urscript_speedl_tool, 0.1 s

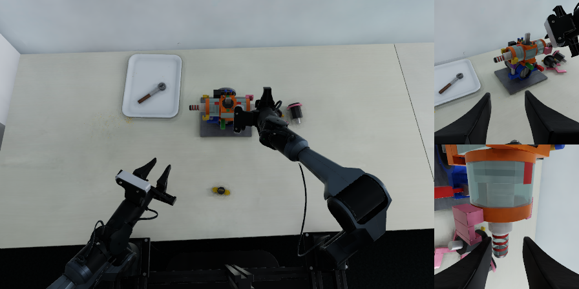R 146 841 426, -1 69 72, 1 -72 69, 32. L -141 783 220, 43 23 87, 90 -1 -44, 42. Camera 993, 1 94 34, 100 -1 0

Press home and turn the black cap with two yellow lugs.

speedl(in_tool([-0.002, 0.000, -0.056, 0.00, 0.00, 0.00]), a=5) # right
rq_move(174) # right
speedl(in_tool([0.000, 0.000, 0.000, 0.00, 0.00, 0.00]), a=5) # left
rq_move(148) # left
